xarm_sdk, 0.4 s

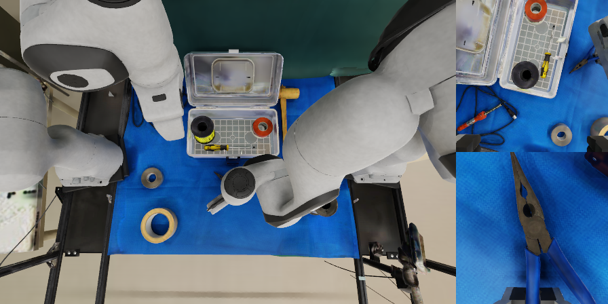R -124 -6 23, -4 1 -100, 55 -83 -3, 9. L 68 143 333, 0 3 -100, -98 -20 -1, 78. Camera -153 22 786, 23 -1 -97, -1 -100 1
right.set_servo_cartesian([-124.2, -5.6, 23.0, -178.1, 1.8, 33.7])
right.set_gripper_position(104)
left.set_servo_cartesian([68.2, 142.9, 333.2, -179.4, 1.5, -78.3])
left.set_gripper_position(850)

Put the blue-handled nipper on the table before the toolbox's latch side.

right.set_servo_cartesian([-123.6, -3.1, 18.5, -177.9, 0.8, 33.9])
right.set_gripper_position(0)
